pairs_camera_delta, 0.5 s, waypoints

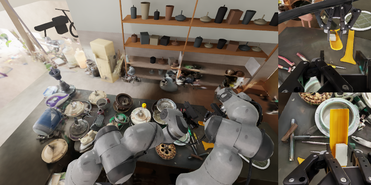R 525 251 1009, -54 67 51, -21 -69 69, 33. L 414 214 937, 80 25 55, 25 69 -68, 61. Camera 1111, 0 -71 -71

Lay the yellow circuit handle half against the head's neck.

R: position x=+184 y=-19 z=+73 rotation rx=+0.2 ry=+30.2 rz=+3.5 grip=-33 | L: position x=-79 y=-28 z=-52 rotation rx=-0.4 ry=+0.6 rz=+0.3 grip=-1
